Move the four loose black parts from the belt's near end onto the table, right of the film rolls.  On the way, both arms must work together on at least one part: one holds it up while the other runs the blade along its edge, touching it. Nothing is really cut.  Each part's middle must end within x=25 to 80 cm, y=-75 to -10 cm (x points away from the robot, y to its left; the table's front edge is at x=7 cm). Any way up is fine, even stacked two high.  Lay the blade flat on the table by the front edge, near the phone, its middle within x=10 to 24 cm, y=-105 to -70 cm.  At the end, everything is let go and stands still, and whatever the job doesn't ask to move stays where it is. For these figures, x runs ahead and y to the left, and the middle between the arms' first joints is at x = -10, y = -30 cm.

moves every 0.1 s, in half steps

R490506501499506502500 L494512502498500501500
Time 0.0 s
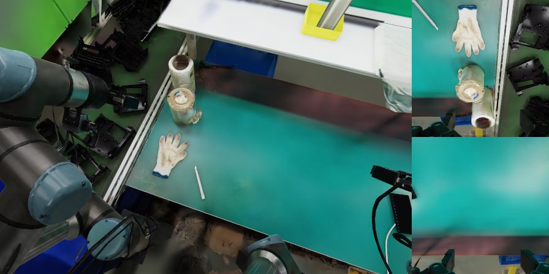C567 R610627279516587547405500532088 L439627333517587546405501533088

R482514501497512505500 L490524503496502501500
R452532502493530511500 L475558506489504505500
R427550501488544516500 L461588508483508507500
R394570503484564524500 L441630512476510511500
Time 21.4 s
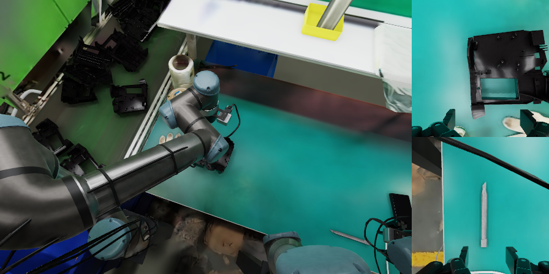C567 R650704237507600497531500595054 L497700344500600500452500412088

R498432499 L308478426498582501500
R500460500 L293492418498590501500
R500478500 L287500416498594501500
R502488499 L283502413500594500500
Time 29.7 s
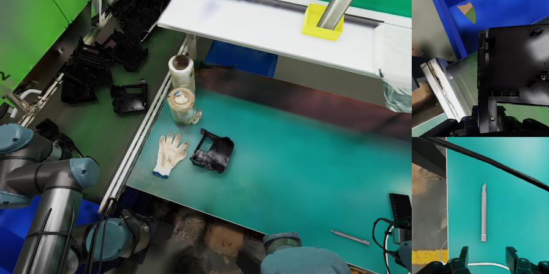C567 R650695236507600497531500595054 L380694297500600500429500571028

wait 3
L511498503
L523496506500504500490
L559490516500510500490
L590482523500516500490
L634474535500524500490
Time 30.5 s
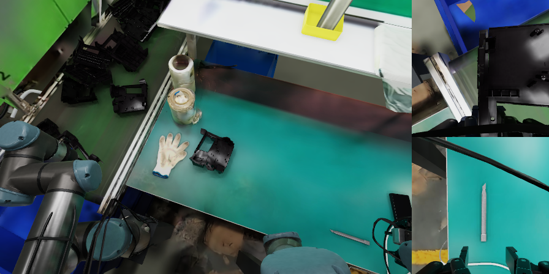C567 R650695236507600497531500595054 L386692299500600500432500573028

L667468541500530500490
L690462549500536500490
L706458552500538500490
L715456554500540500490
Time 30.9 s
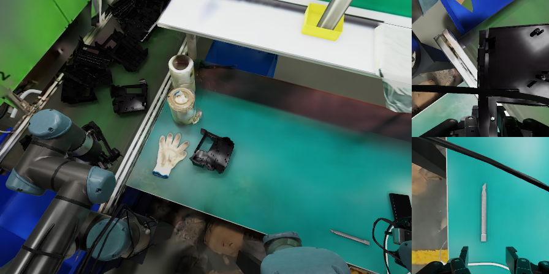C567 R650695236507600497531500595054 L407688305500600500443500582028

L719454555500540500490
L721456554498542501490
L721458554498542501490
L723462554498542501490
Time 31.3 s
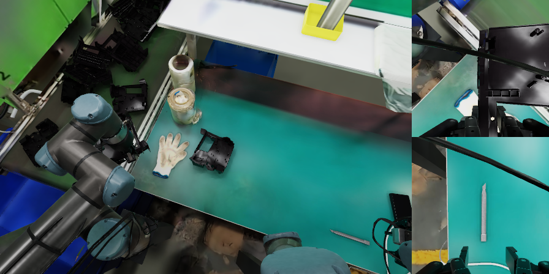C567 R650695236507600497531500595054 L433683312500600500457500591028

L726466555500540500490
L726470557500540500490
L728476556500540500490
L729482558500540500490
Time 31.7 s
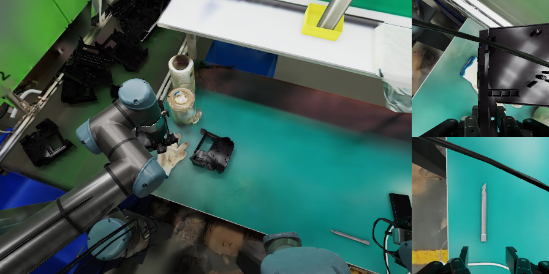C567 R650695236507600497531500595054 L460679319500600500473500596028

L729486558500540500490
L729492558500542500490
L729498558500542500490
L727504559500542500490
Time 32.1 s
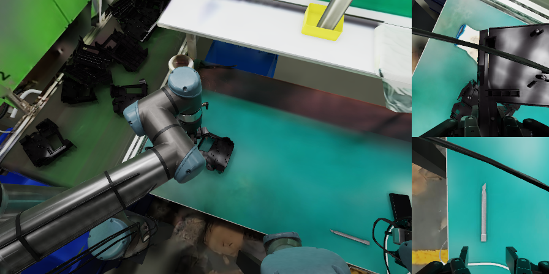C567 R650695236507600497531500595054 L484677325500600500488500599028

L727508559500542500490
L727514559500542500490
L727520559500542500490
L727524559500540500490
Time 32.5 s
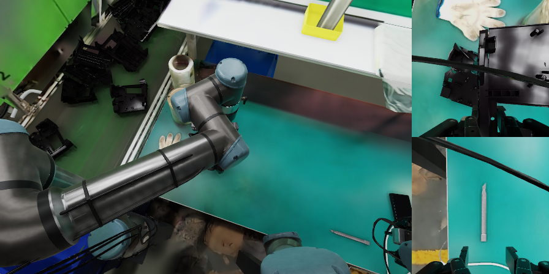C567 R650695236507600497531500595054 L515678333500600500508500600028

L727528559500540500490
L725530559500540500490
L725532559500542500490
L720542559500542500490
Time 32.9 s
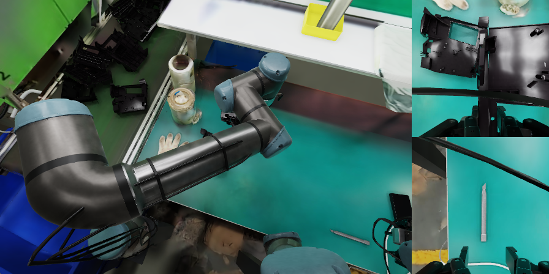C567 R650695236507600497531500595054 L542681341500600500524500597028

L716552558500542500490
L688572549500534500490
L663590542500526500490
L623612532500518500490
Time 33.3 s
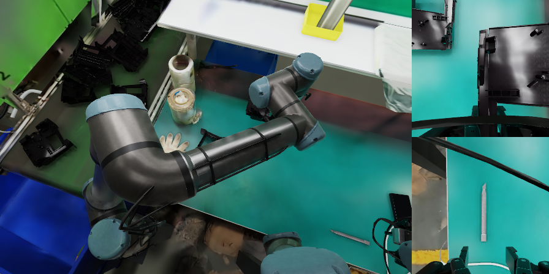C567 R650695236507600497531500595054 L565688347500600500538500592028

L589628523500510500490
L557642514
L534650509
L518650505
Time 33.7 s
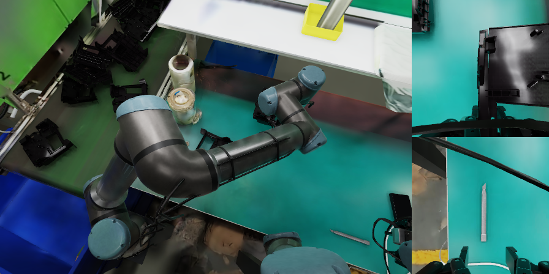C567 R650695236507600497531500595054 L574704349500600500541500591028

L506652500
L502630499
L498608499
L498582499
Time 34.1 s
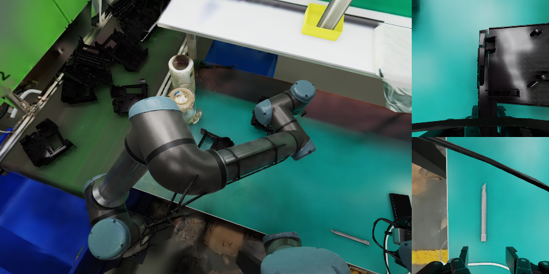C567 R650695236507600497531500595054 L575720349500600500541500591028

L498564499
L498544499
L498530499
L498520499501500502530
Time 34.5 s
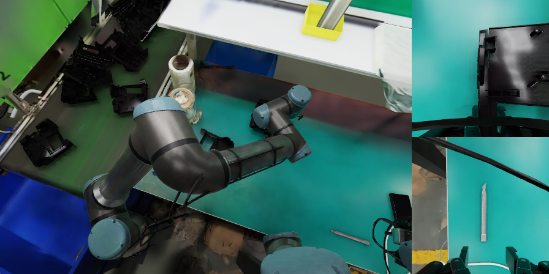C567 R650695236507600497531500595054 L575725349500600500541500591028

L498512499501500502530
L498508501501500502530
L498504501500500500530
L500502500500500500526
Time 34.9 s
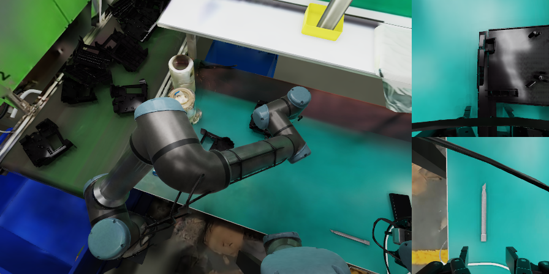C567 R650695236507600497531500595054 L575726349500600500541500591053

L500502500500500500511
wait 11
L500488500
L500476500
L500440500
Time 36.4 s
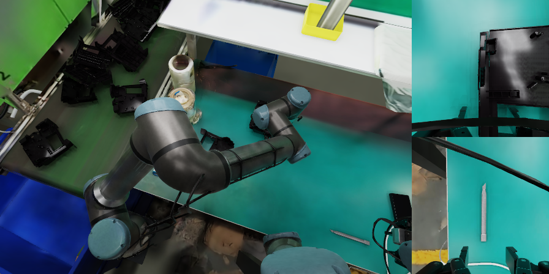C567 R650695236507600497531500595054 L574726349499600500541500591058

L502406501
L499364502499500498530
L493334504499500498530
L463338509499490498530
